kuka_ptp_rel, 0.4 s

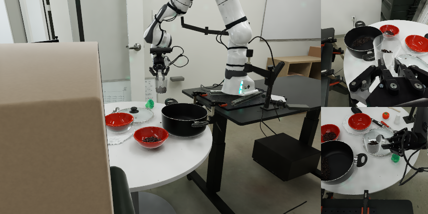R joints -35 27 -15 -124 53 100 24, 400 -200 220, 25 80 -55, 95 -31 -1, 26. Camera 932 1039 552, -37 -86 -36, -92 39 0

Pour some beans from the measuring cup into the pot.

PTP_REL {A1 6.85, A2 -6.96, A3 2.50, A4 -4.95, A5 -4.57, A6 8.00, A7 4.43}
GRIP(0.1)
